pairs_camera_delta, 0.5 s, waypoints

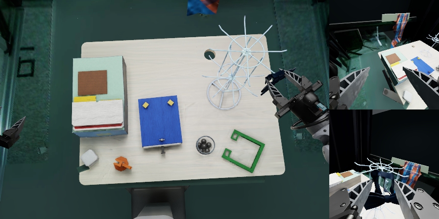R 302 -88 794, -56 -75 35, 80 -60 0, 43. L -433 18 825, 31 -58 76, 93 34 -12, 78. Camera 1163, 0 -23 -97

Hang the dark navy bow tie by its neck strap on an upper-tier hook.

R: position x=-15 y=-13 z=+5 rotation rx=+0.2 ry=-0.2 rz=-0.2 grip=-43
